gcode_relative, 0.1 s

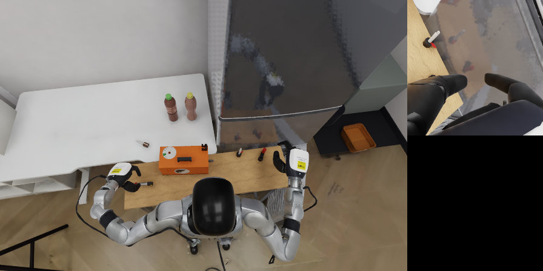R 283 -313 221, 77 38 -52, 64 -35 69, 25, tips -19 103 187, -19 141 195, -18 101 111, -37 101 107, -57 105 101. L 202 340 75, -1 -49 -87, 100 5 -4, 36, tips 10 96 192, 12 148 197, 12 102 112, 31 108 109, 50 113 101. Camera -112 24 1120, 46 -1 -89, -3 -100 -1

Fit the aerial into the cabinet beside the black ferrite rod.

T1 G91 G1 X0.0 Y0.0 Z0.0 A0.0 B0.0 C0.0 S27.6
T2 G91 G1 X-0.1 Y-2.4 Z-5.6 A-0.1 B-0.1 C0.1 S43.9
